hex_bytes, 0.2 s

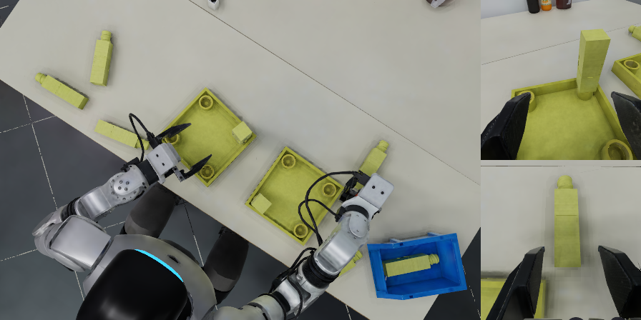R 273 975 -6, 38 74 55, 84 -2 -54, 48. L -90 928 83, 79 30 54, 55 3 -83, 73. Camera 1043, 0 100 5, 100 0 0

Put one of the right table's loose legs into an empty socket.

7F08028048007E580A6F97F498E81D6DE87B84A1F6
